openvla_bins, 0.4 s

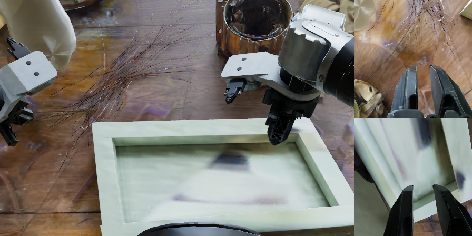R 138 20 624, -7 65 76, 36 -69 62, 21. L -232 -8 689, 13 15 98, 57 79 -20, 13. Camera 712, -6 -47 -88

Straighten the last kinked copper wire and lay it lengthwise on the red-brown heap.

done
